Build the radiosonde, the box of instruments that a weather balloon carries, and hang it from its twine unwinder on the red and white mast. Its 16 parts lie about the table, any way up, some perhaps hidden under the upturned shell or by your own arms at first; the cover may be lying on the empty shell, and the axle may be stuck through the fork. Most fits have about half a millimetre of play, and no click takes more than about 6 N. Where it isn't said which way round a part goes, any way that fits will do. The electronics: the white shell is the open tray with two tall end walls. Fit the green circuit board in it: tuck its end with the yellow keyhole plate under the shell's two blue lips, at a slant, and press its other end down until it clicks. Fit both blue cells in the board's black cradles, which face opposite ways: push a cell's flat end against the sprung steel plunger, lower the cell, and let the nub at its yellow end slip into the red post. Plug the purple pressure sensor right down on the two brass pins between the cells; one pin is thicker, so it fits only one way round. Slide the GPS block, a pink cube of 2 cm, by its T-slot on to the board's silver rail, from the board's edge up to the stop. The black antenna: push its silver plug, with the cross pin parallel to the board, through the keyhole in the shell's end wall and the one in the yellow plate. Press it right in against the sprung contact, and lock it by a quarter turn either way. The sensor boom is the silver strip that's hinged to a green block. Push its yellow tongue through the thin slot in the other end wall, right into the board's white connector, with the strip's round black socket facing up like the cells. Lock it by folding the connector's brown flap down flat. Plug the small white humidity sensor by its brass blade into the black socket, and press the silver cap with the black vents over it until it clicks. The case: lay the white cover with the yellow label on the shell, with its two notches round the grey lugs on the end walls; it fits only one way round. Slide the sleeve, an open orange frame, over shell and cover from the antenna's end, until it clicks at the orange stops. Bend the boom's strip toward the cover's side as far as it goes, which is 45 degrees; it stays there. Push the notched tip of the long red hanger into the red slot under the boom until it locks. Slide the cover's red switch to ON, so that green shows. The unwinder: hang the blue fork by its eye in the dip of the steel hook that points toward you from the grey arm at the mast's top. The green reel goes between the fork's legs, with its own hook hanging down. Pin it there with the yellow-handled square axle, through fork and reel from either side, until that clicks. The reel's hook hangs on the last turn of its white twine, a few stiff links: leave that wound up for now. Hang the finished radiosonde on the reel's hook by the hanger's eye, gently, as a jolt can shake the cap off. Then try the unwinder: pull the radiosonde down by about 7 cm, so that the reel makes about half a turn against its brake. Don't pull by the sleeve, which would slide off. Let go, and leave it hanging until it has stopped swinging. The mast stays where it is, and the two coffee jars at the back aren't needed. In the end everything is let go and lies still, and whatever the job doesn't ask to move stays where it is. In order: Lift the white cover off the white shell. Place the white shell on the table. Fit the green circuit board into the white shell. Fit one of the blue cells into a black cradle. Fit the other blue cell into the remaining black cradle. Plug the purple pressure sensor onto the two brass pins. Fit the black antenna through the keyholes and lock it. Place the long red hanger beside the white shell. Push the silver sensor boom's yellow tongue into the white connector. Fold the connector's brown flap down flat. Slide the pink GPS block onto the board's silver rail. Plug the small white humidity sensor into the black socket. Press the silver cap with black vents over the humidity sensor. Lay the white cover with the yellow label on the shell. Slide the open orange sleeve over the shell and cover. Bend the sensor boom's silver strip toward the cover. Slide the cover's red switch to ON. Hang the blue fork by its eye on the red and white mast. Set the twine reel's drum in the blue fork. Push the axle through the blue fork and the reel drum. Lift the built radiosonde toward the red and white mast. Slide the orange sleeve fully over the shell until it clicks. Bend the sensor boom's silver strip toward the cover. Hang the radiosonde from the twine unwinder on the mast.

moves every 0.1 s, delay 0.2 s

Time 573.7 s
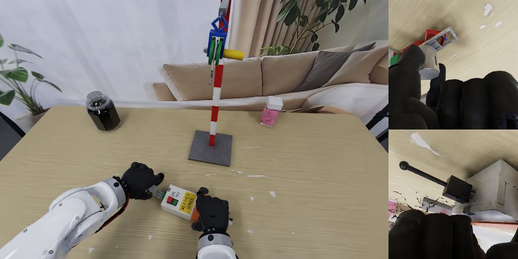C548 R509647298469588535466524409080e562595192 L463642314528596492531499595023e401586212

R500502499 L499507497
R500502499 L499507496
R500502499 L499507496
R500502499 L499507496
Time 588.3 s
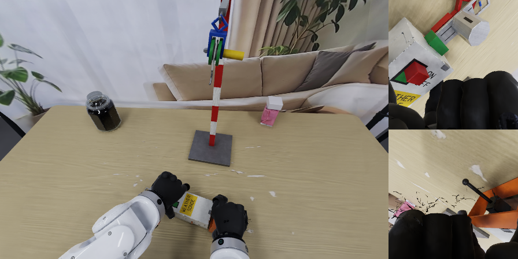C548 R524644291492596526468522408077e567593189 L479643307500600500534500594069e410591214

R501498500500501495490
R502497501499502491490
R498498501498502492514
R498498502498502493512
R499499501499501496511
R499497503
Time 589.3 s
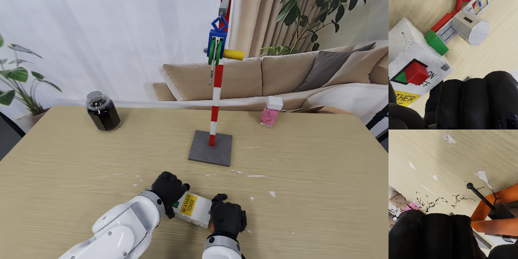C548 R525644291506597522469523408089e563595190 L479643307500600500534500594069e410591214

R508485500
R510477499
R510472499
R511472499
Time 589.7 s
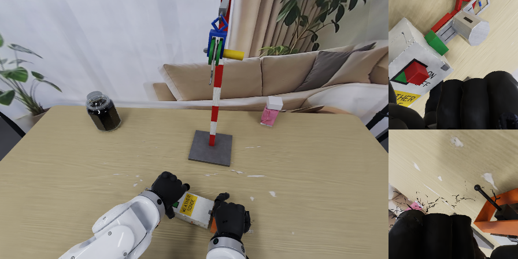C548 R528641289507597522468523408091e565594189 L479643307500600500534500594069e410591214

R507479501
R503485502
R501489502 L500499500
R500490502 L500497500
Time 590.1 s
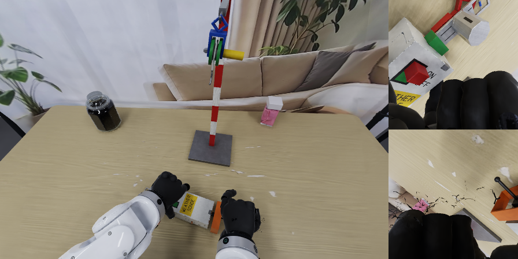C548 R531633288506597523468523408091e569592187 L479643307500600500534500594069e410591214

R500491503 L500496500
R500491503 L500495501
R500491503 L500494501
R500491503 L500494501
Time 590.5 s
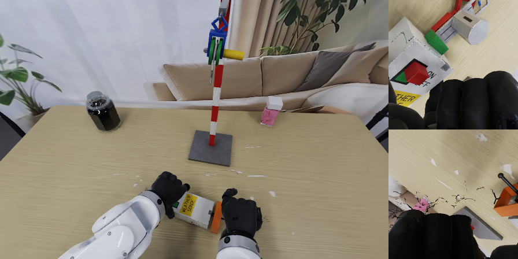C548 R532631288506597523468523408091e569592187 L479642307499600500534500594068e409591214

R499491502 L500492501
R499491502 L500490501
R499491503 L500489502
R498491503501499501500 L500488502
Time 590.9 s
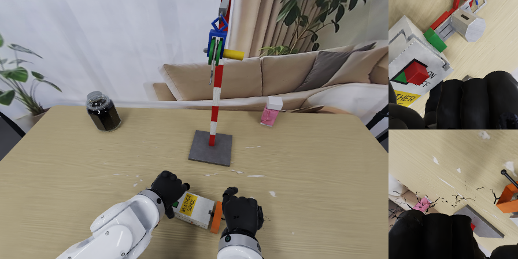C548 R532629288507597523468524408091e569592187 L479640307499600499534501594068e409591214

R493491505500499503500 L500487503
R488492507500500504500 L499486503
R483494510500500505500 L497484505
R480497511499500505500 L495481507
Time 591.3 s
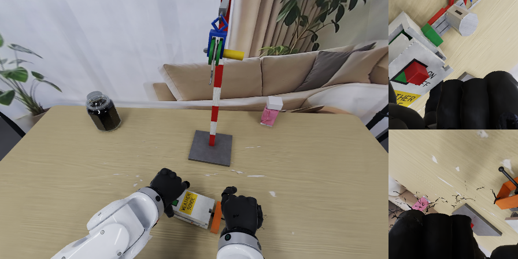C548 R530627289505598521468521408091e568593187 L479637307499600499534501594068e409590214

R479498511498500506500 L490482511
R478498511499499506500 L486484513
R479497511499499506500 L480490515
R479498511499499506500 L478494516
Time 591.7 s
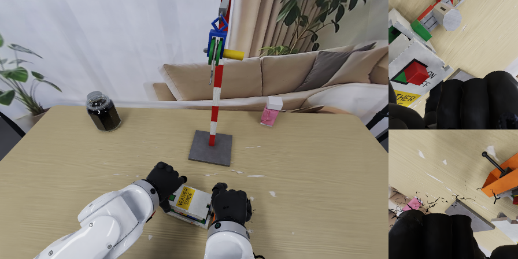C548 R523628291497598517467516407091e562595191 L477631309500600499535501594068e407589216

R479497512499500506500 L476497517
R479498512499500505500 L476497517
R479497511499500505500 L476496517
R479498511498499506500 L476496517
